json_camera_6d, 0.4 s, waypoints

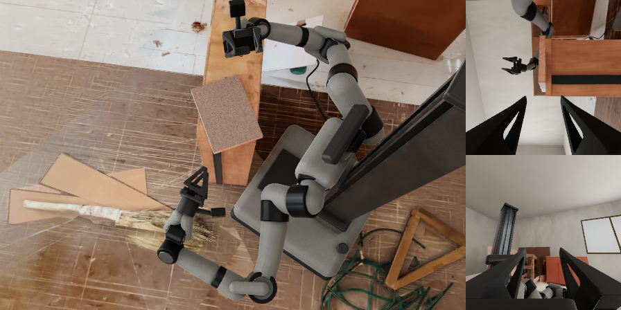R 35 -281 1028, 14 45 -88, -98 18 -6, 59. L -84 54 1167, 41 -87 27, -1 30 95, 59. Camera 1743, 0 -30 -95
{"right": {"position": [0.035, -0.281, 1.028], "rotation": [-0.126, -0.874, -0.468, -0.982, 0.176, -0.064], "gripper": 0.059}, "left": {"position": [-0.084, 0.054, 1.167], "rotation": [0.913, 0.392, -0.115, -0.007, 0.297, 0.955], "gripper": 0.059}}

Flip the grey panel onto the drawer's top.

{"done": true}
